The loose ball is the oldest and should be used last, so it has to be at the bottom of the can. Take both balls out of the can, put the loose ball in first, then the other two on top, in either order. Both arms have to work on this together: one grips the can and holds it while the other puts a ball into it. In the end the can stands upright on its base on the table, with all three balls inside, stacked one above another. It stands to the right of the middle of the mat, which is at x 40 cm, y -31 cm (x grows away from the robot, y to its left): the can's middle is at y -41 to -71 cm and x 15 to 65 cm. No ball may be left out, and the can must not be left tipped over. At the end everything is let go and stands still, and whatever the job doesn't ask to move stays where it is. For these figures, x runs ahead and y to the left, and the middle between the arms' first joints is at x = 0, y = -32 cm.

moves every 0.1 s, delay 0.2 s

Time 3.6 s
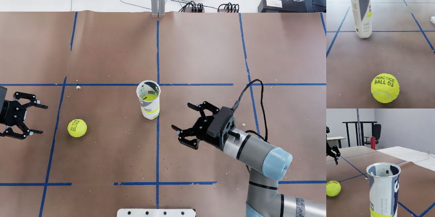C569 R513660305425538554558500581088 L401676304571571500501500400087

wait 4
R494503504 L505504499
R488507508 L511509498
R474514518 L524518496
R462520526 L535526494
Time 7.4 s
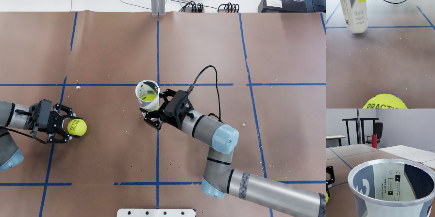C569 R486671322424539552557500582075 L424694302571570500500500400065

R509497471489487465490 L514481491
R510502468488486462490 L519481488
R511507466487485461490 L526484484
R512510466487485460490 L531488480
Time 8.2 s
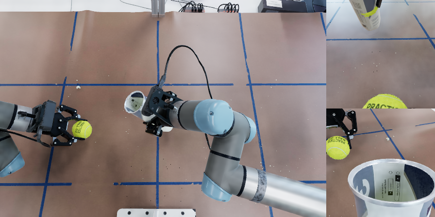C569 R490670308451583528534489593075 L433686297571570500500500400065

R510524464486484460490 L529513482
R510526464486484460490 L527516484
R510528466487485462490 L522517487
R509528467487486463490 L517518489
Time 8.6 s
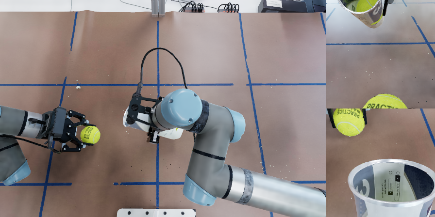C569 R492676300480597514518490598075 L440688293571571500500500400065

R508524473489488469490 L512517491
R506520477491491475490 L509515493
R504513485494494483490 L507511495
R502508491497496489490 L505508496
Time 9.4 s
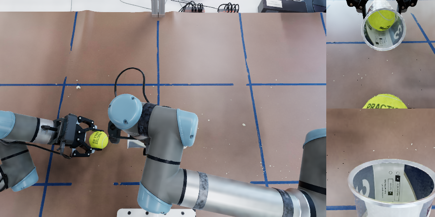C569 R496685289520598500500500600075 L446694290571571500500500400065

hold
hold
hold
hold
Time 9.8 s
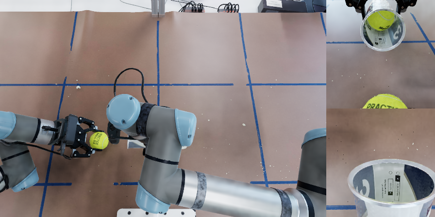C569 R496685289521598500500500600075 L446694289571571500500500400065

hold
R500503500500500497490
R499505500500500493490
R498510500500500485490
R498513500500500479490
R498513500500500475490
R498511499500500474490
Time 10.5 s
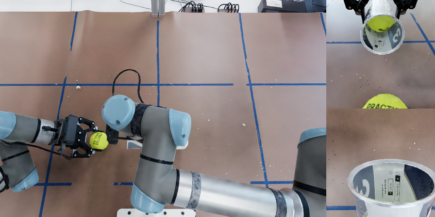C569 R495686289526596500500500600075 L446694289571571500500500400065

R499507499500500477490
R499503499500500480490
R500500500500500486490
R500499500500500491490
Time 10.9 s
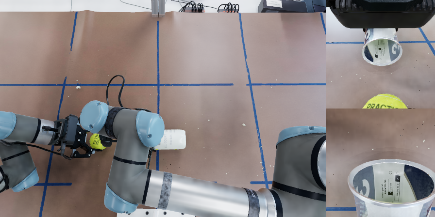C569 R495689289545589499500500600074 L446694289571570500500500400065

R500499500500500495490
hold
R505498500501500497490
R510497500501500496490
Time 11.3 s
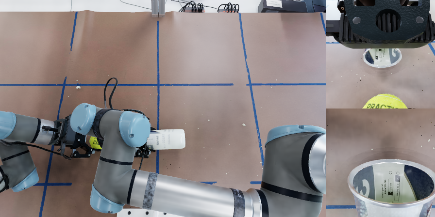C569 R495689289553584499500501600074 L446694289571571500500500400065

R516496500501500495490
R520495500500500494490
R524495500500500495490
R528497500500500496490
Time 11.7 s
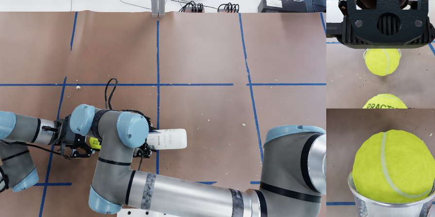C569 R496689289556583500500500600074 L446694289571571500500500400065

R532498500
R534499501
R536499502
R537500502
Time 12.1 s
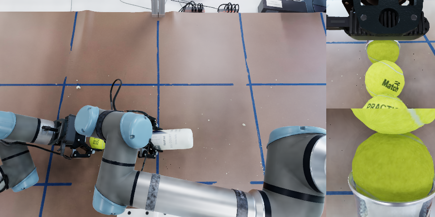C569 R502688288560580500500500600074 L446694289571571500500500400065

R537500501
R536500501
R528500501
R519500501
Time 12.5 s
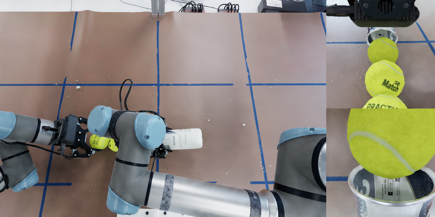C569 R511688289560580500500500600074 L446694289571571500500500400065

R512500501
R507500501
R504500501
R503500502
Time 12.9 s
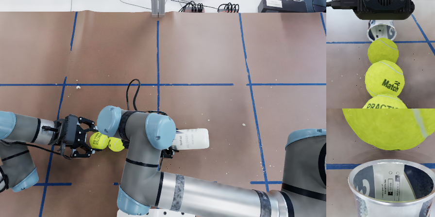C569 R515688289560580500500500600075 L446694289571571500500500400065

R502500501
hold
hold
hold
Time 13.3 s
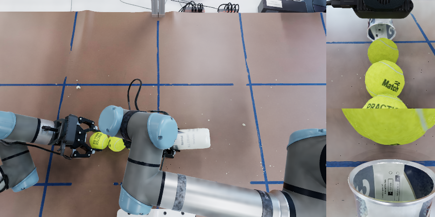C569 R516688289560580500500500600074 L446694289571571500500500400065

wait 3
R501494502500500503490 L500493504
R503488504500500507490 L499486509500500499490
R504480511500500515490 L498469520500500497490
R506473516500500523490 L496454530500500495490
R503473525500499531490 L497438540500500493490
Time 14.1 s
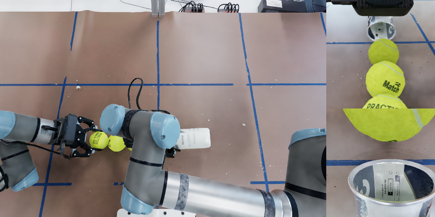C569 R517687289558582500500500600074 L446693290571570500500500400065

R500475531500499537490 L499426547500500491490
R497479536500499541490 L516423546501500490490
R495481539500500543490 L534423543501500489490
R494483539500500542490 L557434532501500490490
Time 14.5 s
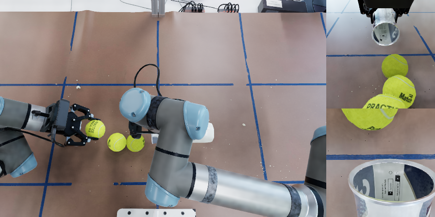C569 R517682294541591500500500600074 L445682297574567500500500400065

R493484538501500541490 L574444523500500491490
R494487532501499534490 L587453515500500491490
R495489526501500528490 L594459510500500492490
R497492517500500519490 L595469505500500493490
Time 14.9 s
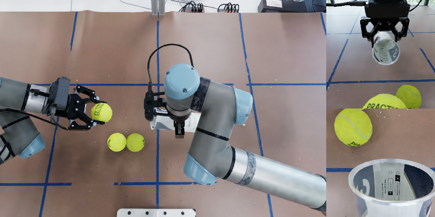C569 R516678304503600499500501600074 L456664307580560500500500400065

R499495510500500512490 L593477503500500494490
R500498506500500506490 L577490501500500495490
R501500503 L563501500500500497490
R501500502 L542504500
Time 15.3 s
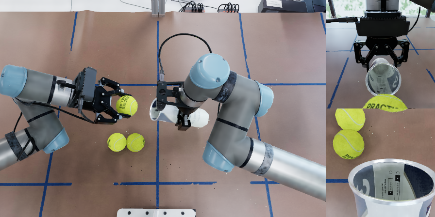C569 R514675309484599500500500600074 L479656310583555501500500400065

L526505499
L515504499
L508502499
L504501499
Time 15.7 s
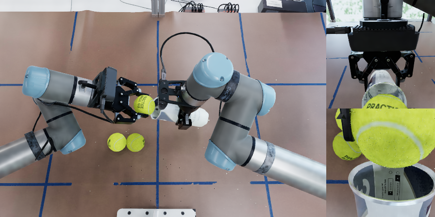C569 R514675309482598500500500600074 L490656310585553501501500400065

L502501499
hold
hold
hold
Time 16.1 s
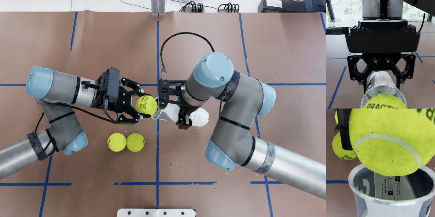C569 R515675310482598500500500600074 L492656310585553501500500400065

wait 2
L504502500
L509504500
L513507501
L516508501
L513507501
L509504500
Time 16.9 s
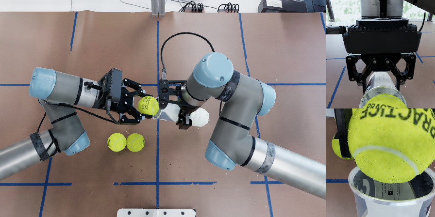C569 R515675310483598500500500600074 L493657310585553501500500400065

L505502500
L503501500
hold
hold
